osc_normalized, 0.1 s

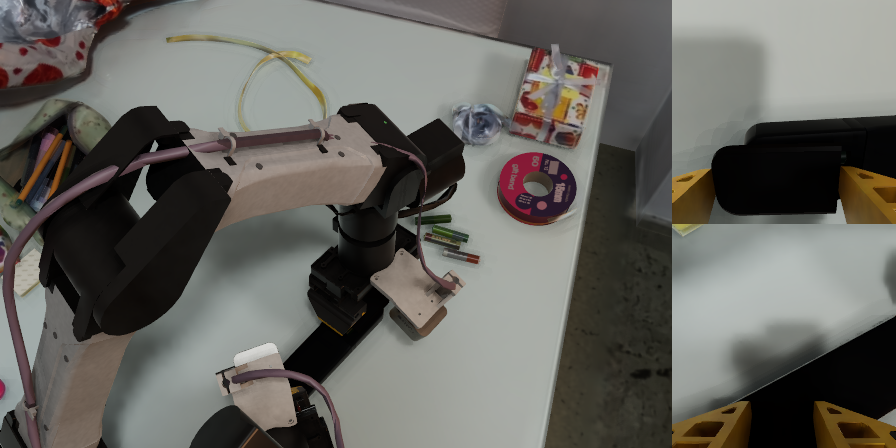R 137 19 26, 60 43 -68, 61 -79 4, 31. L 281 -47 32, -15 -6 -99, -91 41 12, 60. Camera -76 -125 841, 47 15 -87, 30 -96 0

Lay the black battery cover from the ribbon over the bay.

[-0.001, 0.003, 0.000, 0.000, 0.000, 0.000, 0.35, 0.003, 0.001, 0.000, -0.003, -0.003, -0.004, -0.14]
